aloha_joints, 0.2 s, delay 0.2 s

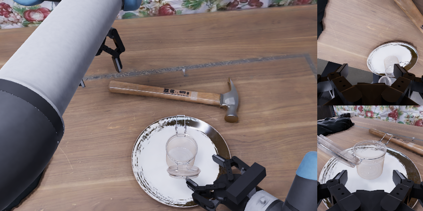R joints -212 -78 147 -22 34 -222, 389 -91 63, 76 51 -41, 56 -83 0, 85. L joints -197 -60 72 -80 -107 -37, 590 128 213, -43 -17 -89, 38 -92 0, 85. Camera 95 56 793, 56 -7 -82, -13 -99 0
[-3.446, -1.045, 1.258, -1.396, -1.871, -0.638, 1.00, -3.694, -1.355, 2.567, -0.383, 0.588, -3.880, 0.99]

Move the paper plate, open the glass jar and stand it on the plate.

done
